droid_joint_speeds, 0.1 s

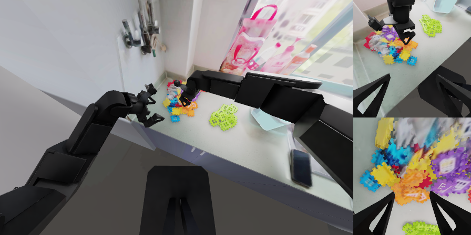R joints -63 18 87 -69 -66 5 69, 614 -44 58, 7 11 -99, 85 -53 0, 75. L joints 13 -30 -19 115 50 -29 -72, 470 108 163, 34 -63 -70, -89 -47 -1, 99. Torso joints 17. Base. Camera 218 23 531, 51 0 -86, 1 -100 1

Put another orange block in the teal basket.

[0.04, 0.00, 0.02, 0.14, 0.04, 0.04, -0.08, 0.24, 0.00, 0.00, 0.00, 0.00, 0.00, 0.00, 0.00, 0.01, 0.000, 0.000, 0.000, 0.00]
